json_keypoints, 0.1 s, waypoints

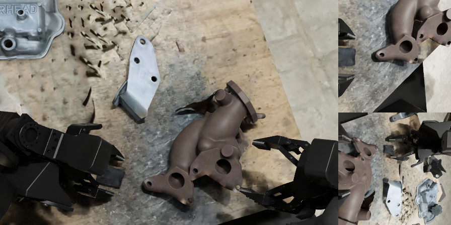R 218 -37 146, 26 70 -67, 94 -34 0, 67. L 223 178 28, -22 -66 -72, -95 31 1, 53. Camera 151 180 851, 21 -13 -97, -3 -99 12
{"right": {"points": [187.6, -120.1, 226.1, 177.3, -21.6, 145.5, 259.4, -51.5, 145.8]}, "left": {"points": [249.0, 257.2, 114.4, 187.7, 189.3, 28.5, 257.5, 166.4, 28.1]}}

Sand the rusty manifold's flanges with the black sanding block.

{"right": {"points": [188.1, -120.8, 225.4, 178.4, -22.3, 145.1, 259.4, -51.8, 145.2]}, "left": {"points": [273.6, 260.2, 165.0, 213.1, 192.0, 78.5, 284.1, 169.4, 78.7]}}
